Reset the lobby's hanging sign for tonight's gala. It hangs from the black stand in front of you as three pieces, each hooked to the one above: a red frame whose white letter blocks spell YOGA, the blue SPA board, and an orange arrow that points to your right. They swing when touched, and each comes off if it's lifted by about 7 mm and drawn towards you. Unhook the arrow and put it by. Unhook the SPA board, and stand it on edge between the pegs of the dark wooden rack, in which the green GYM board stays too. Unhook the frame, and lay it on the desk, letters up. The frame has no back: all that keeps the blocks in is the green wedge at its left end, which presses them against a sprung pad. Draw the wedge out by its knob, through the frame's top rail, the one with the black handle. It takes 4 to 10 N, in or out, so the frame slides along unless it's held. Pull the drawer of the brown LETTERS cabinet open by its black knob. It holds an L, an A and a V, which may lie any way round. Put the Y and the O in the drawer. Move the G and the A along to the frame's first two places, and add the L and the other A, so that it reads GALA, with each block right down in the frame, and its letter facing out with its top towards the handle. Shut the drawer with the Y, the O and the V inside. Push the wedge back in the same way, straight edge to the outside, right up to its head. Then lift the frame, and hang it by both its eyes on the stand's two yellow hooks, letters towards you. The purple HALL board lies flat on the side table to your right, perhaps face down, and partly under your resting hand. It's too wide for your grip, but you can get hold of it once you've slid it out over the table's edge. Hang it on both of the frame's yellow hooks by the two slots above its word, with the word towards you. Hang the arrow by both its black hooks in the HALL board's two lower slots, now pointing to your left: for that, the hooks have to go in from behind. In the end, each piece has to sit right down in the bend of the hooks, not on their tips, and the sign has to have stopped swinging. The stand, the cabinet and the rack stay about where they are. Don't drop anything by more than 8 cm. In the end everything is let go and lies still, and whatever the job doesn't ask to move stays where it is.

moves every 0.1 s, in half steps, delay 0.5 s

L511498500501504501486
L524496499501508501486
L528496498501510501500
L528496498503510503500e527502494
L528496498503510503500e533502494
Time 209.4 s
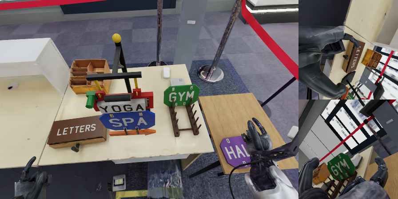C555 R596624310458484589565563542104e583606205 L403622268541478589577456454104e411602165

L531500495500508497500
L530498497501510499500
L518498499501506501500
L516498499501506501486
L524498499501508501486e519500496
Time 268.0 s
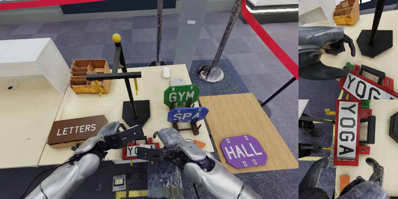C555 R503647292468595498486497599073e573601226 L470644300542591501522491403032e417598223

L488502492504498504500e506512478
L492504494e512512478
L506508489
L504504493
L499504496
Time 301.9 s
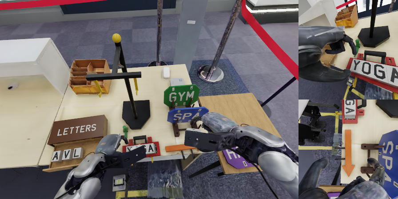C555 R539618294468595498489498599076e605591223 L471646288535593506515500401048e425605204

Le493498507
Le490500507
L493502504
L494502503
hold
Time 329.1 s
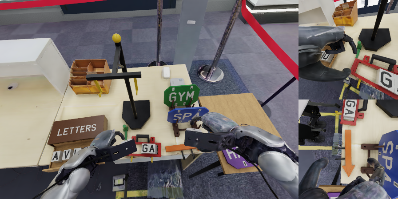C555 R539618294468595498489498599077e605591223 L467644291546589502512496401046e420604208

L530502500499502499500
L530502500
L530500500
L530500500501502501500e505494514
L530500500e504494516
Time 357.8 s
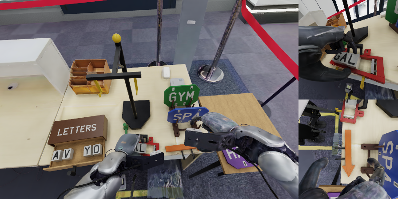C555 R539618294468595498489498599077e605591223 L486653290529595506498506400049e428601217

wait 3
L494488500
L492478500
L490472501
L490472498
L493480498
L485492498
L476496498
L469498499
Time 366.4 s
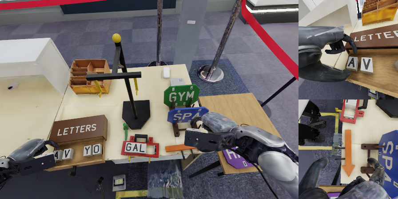C555 R539618294468595498489498599077e605591223 L394645282532595502508499400050e375588197

L501498504
L503498503
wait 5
L503510503
L503520503
L501524501500500503500
L500514503
L501508501
L501510501
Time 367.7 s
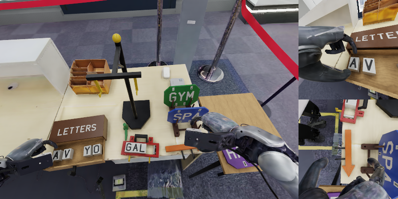C555 R539618294468595498489498599077e605591223 L393645282532595502508499400050e375588197

L501510499499500499496
L501510499
L501506499
hold
L500502500500500500460
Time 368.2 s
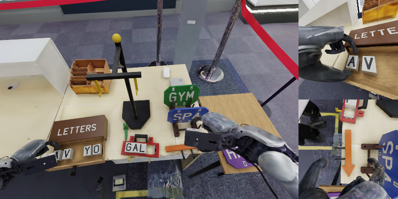C555 R539618294468595498489498599077e605591223 L393649282531595502508500400050e377589199

L500502500500500500460
L500502497500500500467
L500502497500500500470
L500502497500500500470
L500502497499500501470
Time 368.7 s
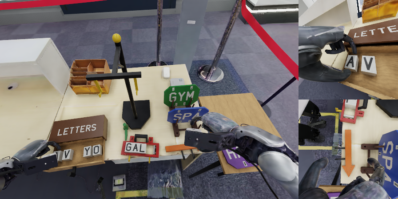C555 R539618294468595498489498599077e605591223 L393650283532595502508499400042e377590199

L500490497
L500478497
L496476498
L496476496
L496474496
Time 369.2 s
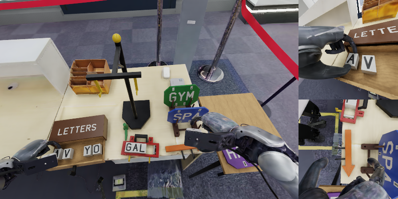C555 R539618294468595498489498599077e605591223 L393650283532595502508500400033e377590199

L494476497
L494488497
L496496496
L499500496
hold
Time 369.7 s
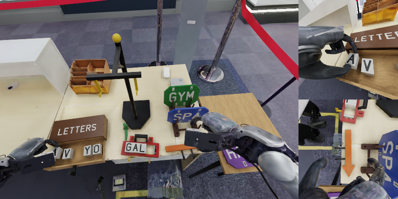C555 R539618294468595498489498599077e605591223 L394644283531595502508500400033e375588198

L497502497
L497502497
L497502497
hold
hold
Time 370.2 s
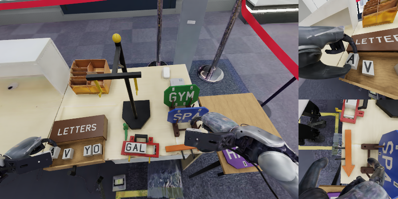C555 R539618294468595498489498599077e605591223 L394642283531595502507500400033e374587197

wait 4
L510496502
L521490502
L530486502
L532488503503502497490
L531488504
L530488502
L530488502
L527490502
L528490504
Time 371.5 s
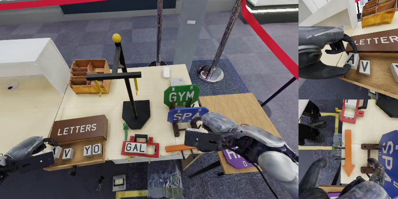C555 R539618294468595498489498599077e605591223 L397640283531595502508500400032e374588196

L531492504
L534492504
L534490504
L534488504
L534488504
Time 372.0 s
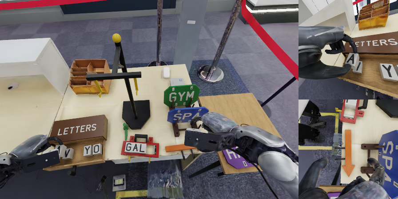C555 R539618294468595498489498599077e605591223 L403637283531595502507500400032e376589196

L534490507
L530492505
L530492505500502497490
L531492504
L534492507
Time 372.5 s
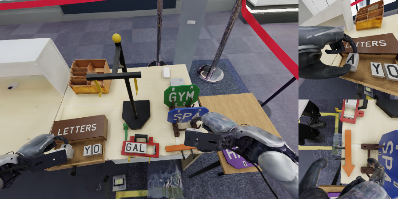C555 R539618294468595498489498599077e605591223 L410636283531595502507500400032e378591197

L535494505
L535494505
L535492505501502499490
L534492507
L528494507
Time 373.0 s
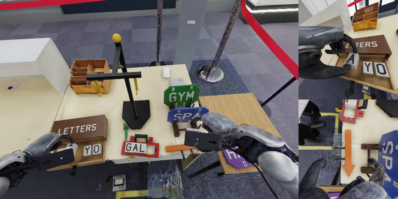C555 R539618294468595498489498599077e605591223 L417634284532595501507499400032e381593198

L530494505
L531496504500502500490
L534496504
L534494507
L535494505501502499490
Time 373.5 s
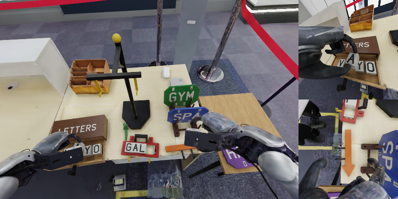C555 R539618294468595498489498599077e605591223 L424634284532595501506499400032e384595200

L535494505
L534496507
L530496505501502499490
L530496505
L530498505500502500490
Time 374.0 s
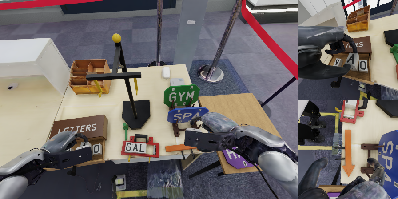C555 R539618294468595498489498599077e605591223 L431634285532595500505498400032e388597202

L534498504
L532498505
L534498507500502500490
L534498507
L534498507
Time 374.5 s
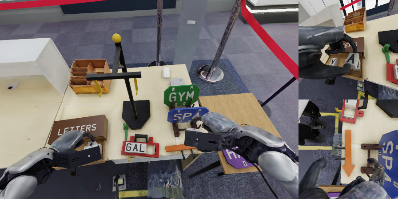C555 R539618294468595498489498599077e605591223 L438634285533595500504498400031e392599203

L528498504
L528496504500502500490
L531498507e535510505
L534498507e539512504
L541500500
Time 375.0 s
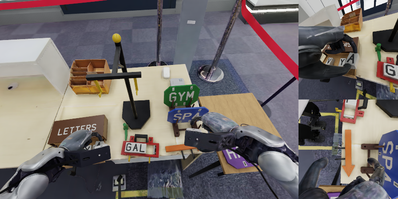C555 R539618294468595498489498599077e605591223 L445634286532595499503497400031e397600206

L535502500499502499490
L534502504
L534498507
L530496505
L528498504501502499490e532506503
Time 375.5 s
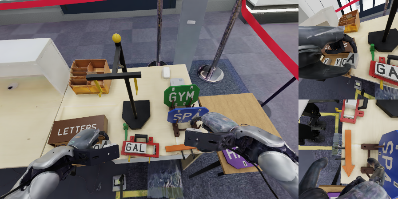C555 R539618294468595498489498599077e605591223 L452635287531595498502497400031e403602207

L530500505e538506503
L538502500497502497490
L537502501
L534500504
L535498505500502500490
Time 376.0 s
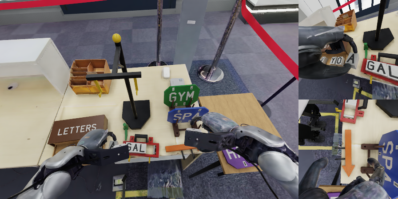C555 R539618294468595498489498599077e605591223 L459636287531595497501497400031e409603209

L535498505
L528496507e531500504
L530496505e532500503
L535500500499502499490
L535502500
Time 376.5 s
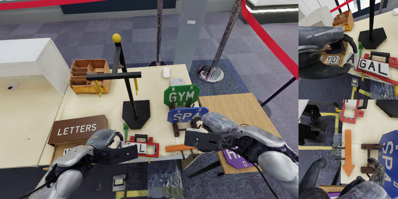C555 R539618294468595498489498599077e605591223 L466637287532595495500495400031e416603209

L532498505
L534498507501502499490
L534498507
L535498505500502500490
L528498504
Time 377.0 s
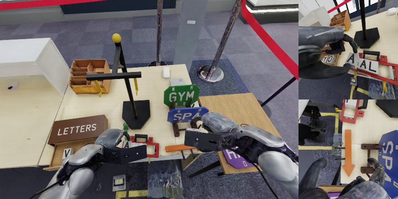C555 R539618294468595498489498599077e605591223 L473638288531595494499494400031e422603211

L530496505
L530498505500502500490
L532498505
L530496505
L530496505
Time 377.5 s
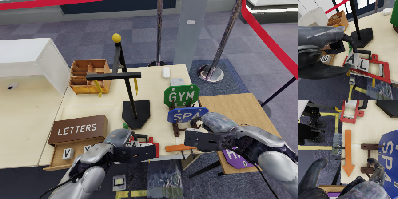C555 R539618294468595498489498599077e605591223 L480639288531595493498493400031e427602213

L527496505
L523496504
L520496504500502500490
L518498505
L518496505
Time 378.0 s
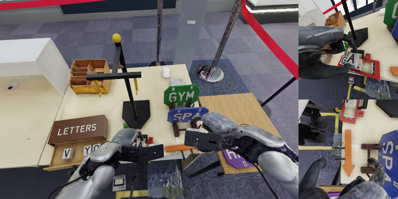C555 R539618294468595498489498599077e605591223 L487640289531595492497492400031e431601215

L518496505
L514494503
L511498503e497496511
L508502503e495496513
L501504507
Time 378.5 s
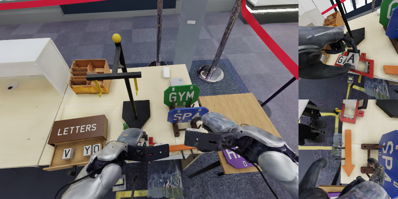C555 R539618294468595498489498599077e605591223 L491641289531595491497492400031e434600217

L504504504
L508502503
L511502503
L511502503
L508502503501502499490
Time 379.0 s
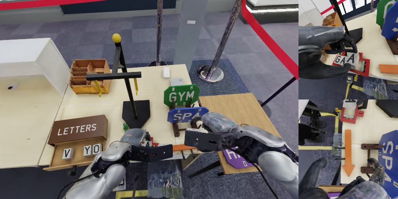C555 R539618294468595498489498599077e605591223 L493642289531595491496492400031e435599218

L508500503
L508502503
L508500503e498494513
L508496503e495494513
L497496508
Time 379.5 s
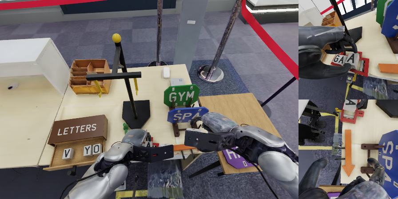C555 R539618294468595498489498599077e605591223 L494644289531595491496492400031e436599219

L497496506
L500496503
L503496503
L503496503
L503496503
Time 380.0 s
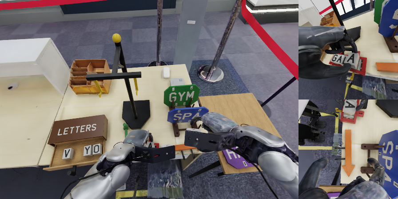C555 R539618294468595498489498599077e605591223 L496645289531594491496492400030e435598220

L503496503
L503496503
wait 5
L499508499
L497516497501498501490
L497520497503498503490
L497518494
L496512496
L492510497
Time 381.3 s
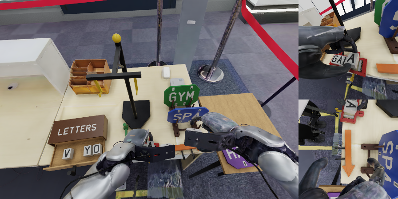C555 R539618294468595498489498599077e605591223 L496645290531595491496492400030e435598221

L492512497
L494516497
L497512497
L499506501
L501502507e492494512
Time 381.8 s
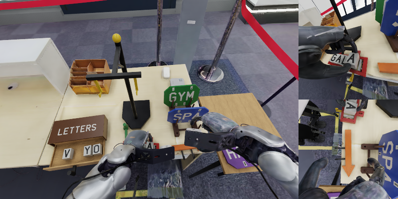C555 R539618294468595498489498599077e605591223 L495647290530595493497494400030e436598220

L501500507e492494512
L493502507506498500490
L493508501508498500490
L495514494508500500490
L495512494
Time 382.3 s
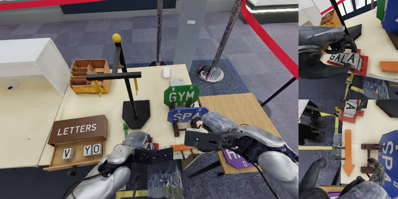C555 R539618294468595498489498599077e605591223 L495650289530595493497493400030e435598220

L495514494503500500490
L495512494508500500490
L496514493507500502490
L495516491506500500490
L496514493507500499490e490502501
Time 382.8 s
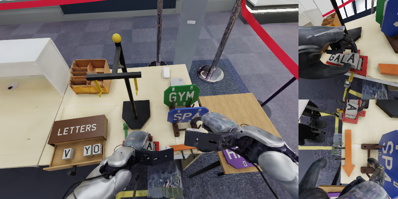C555 R539618294468595498489498599077e605591223 L495650290531595499497499400030e435598221

L496514493e490502501
L489508502
L494502503
L496502501501500501524
L496502501501500501524
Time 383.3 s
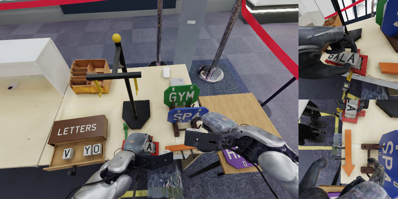C555 R539618294468595498489498599077e605591223 L495652289532595505497506400030e434599219

L494502500501500501519
L496504498
L496504498
L496504498
L496504498
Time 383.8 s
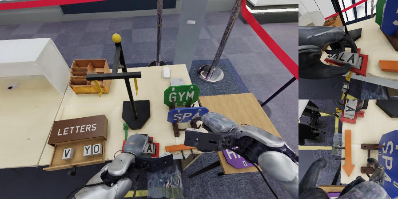C555 R539618294468595498489498599077e605591223 L495653289532595507497508400039e433599219

L496504498
L496504498
L497504497
hold
hold
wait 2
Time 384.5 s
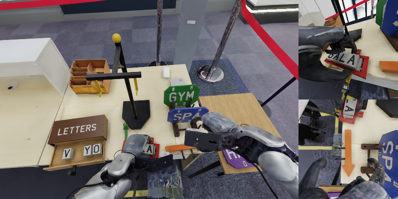C555 R539618294468595498489498599077e605591223 L495653289532595507497509400050e433599219

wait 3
L497488500
L493478498
L490472498
L487472498
L492482500
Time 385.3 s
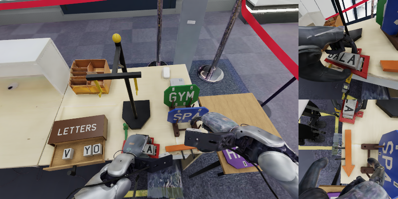C555 R539618294468595498489498599077e605591223 L495653289531595507497509400050e433599219

L485492498500498500500
L476494495
L471496492499496501500
L471498492
L471498492501498501500
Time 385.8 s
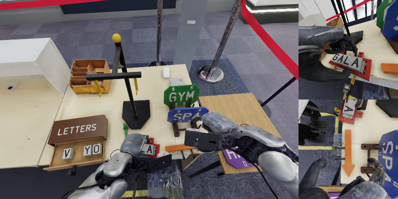C555 R539618294468595498489498599077e605591223 L493648288531595507496508400050e429600218

L469496493
L469498490e488510473
L478498494e498510474
L485502487497498500495
L479496492500498500495
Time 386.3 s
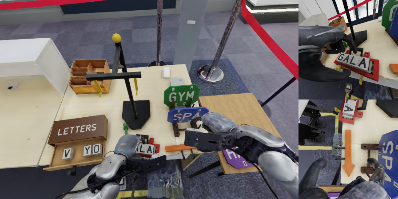C555 R539618294468595498489498599077e605591223 L487646286530595507498508400050e424602215

L472496493501498501500
L469498490
L469498490500496503500e494508473
L469498493e498508469
L481498485
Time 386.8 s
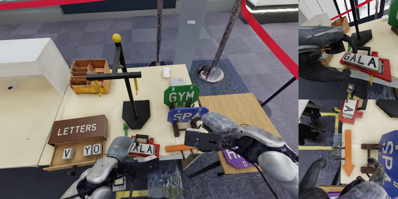C555 R539618294468595498489498599077e605591223 L481646284529595508499508400049e421604210

L483496491
L476498492501498501500
L473496492
L471498492500498503500e495504474
L471498492e500504473
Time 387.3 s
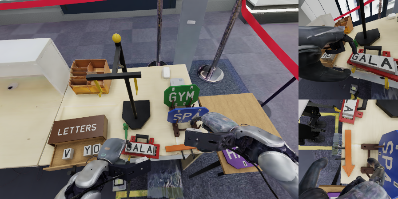C555 R539618294468595498489498599077e605591223 L473645282526596509501509400048e417605205

L479498487500498500500
L476496489
L471498492
L478498494501498501500
L476498492500498503494e498502480
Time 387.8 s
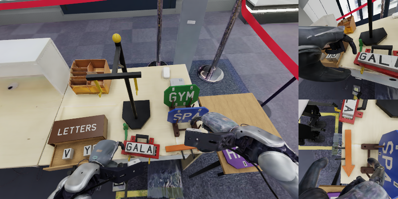C555 R539618294468595498489498599077e605591223 L467644281524597510502510400048e414605201

L473496492500498503494e499502479
L479498489500496500500
L475498491
L471498492503498503500
L471496492
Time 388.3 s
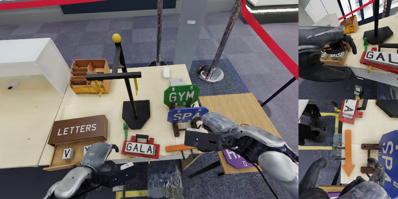C555 R539618294468595498489498599077e605591223 L460643278523597510503510401046e411606196

L472496491500498503500
L478498494e498500483
L478498494501498501500e499500482
L481498491501496501500
L473498492503496503500
